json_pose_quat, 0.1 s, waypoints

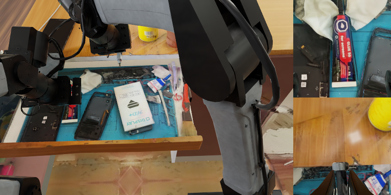R 411 48 149, 62 -12 -78, 0 -99 15, 17. L 281 204 88, 49 2 -87, 3 -100 0, 98. Camera -92 -30 545, 62 0 -79, -3 -100 -2
{"right": {"position": [0.411, 0.048, 0.149], "rotation": [0.070, 0.942, 0.023, 0.327], "gripper": 0.017}, "left": {"position": [0.281, 0.204, 0.088], "rotation": [0.006, -0.968, -0.014, -0.251], "gripper": 0.098}}

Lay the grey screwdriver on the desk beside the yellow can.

{"right": {"position": [0.509, 0.039, 0.158], "rotation": [0.078, 0.934, 0.008, 0.348], "gripper": 0.000}, "left": {"rotation": [0.006, -0.968, -0.013, -0.252]}}
